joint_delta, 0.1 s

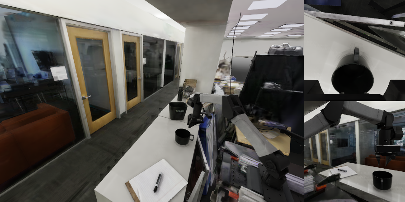R joints -34 151 135 -74 0 115, 452 -261 170, 0 0 -100, -50 86 0, 38. Camera 265 596 728, 49 -78 -39, -84 -54 2

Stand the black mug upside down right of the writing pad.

R497496493503504500501
